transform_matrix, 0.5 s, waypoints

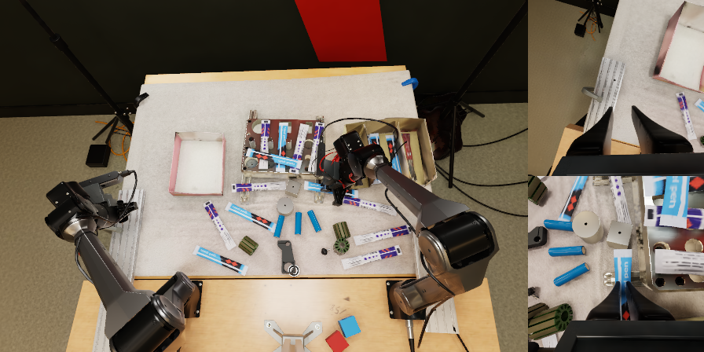R 297 -104 41, 3 42 -91, 99 -11 -2, 8. L 196 445 151, 30 9 -95, 31 -95 1, 28. Camera -38 -1 955, 38 8 -92, 0 -100 -8
right matrix: 0.112 0.993 0.028 0.297 0.902 -0.113 0.416 -0.104 0.417 -0.022 -0.909 0.041; gripper: 0.008
left matrix: 0.900 0.314 0.303 0.196 0.301 -0.949 0.091 0.445 0.316 0.009 -0.949 0.151; gripper: 0.028

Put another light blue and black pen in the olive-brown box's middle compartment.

right matrix: 0.120 0.992 0.030 0.297 0.903 -0.121 0.411 -0.104 0.412 -0.022 -0.911 0.127; gripper: 0.000
left matrix: 0.900 0.314 0.302 0.196 0.301 -0.949 0.090 0.445 0.316 0.010 -0.949 0.151; gripper: 0.029
